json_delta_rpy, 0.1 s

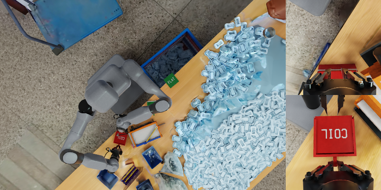R 388 -330 25, -14 22 -97, 85 53 -1, 9. L 317 -223 38, 21 -34 -91, 85 53 0, 25. Camera 153 167 2011, 3 -2 -100, 69 72 1

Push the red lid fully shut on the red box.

{"right": {"grip": 0.00}, "left": {"position": {"x": 1.2, "y": -1.2, "z": 0.1}, "grip": 0.30}}
